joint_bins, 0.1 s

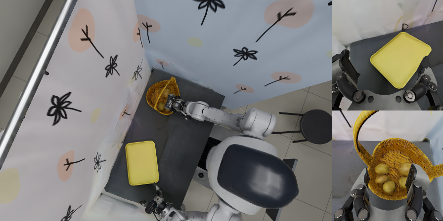R joints -91 -84 82 -127 -92 7 61, 455 -204 196, 83 2 -55, 5 -100 4, 78. L joints 117 -86 -123 -124 65 -40 -21, 352 354 209, 93 -24 -29, -26 -97 -1, 121. Camera 393 -28 1371, 4 -10 -99, -92 -40 0

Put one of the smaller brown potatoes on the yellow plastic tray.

122 120 115 134 114 143 115 102 128 128 128 128 128 128 128 255
